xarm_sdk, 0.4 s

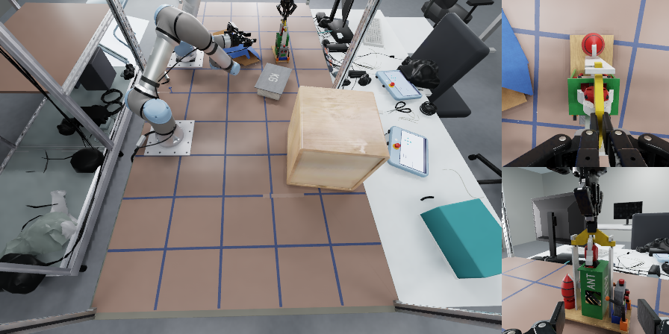R 484 286 199, 89 44 -12, 44 -90 0, 73. L 695 392 255, 2 -1 -100, 99 11 2, 8. Camera 421 -1124 993, 3 49 -87, 100 -3 2
right.set_servo_cartesian([483.7, 286.0, 199.1, -179.0, -83.0, 25.2])
right.set_gripper_position(701)
left.set_servo_cartesian([694.9, 392.0, 254.9, 179.1, 0.6, 96.4])
left.set_gripper_position(77)

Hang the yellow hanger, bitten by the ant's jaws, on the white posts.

right.set_servo_cartesian([483.6, 286.1, 199.0, -178.8, -83.0, 25.1])
right.set_gripper_position(707)
left.set_servo_cartesian([694.6, 393.4, 247.9, 179.2, 0.6, 96.5])
left.set_gripper_position(3)
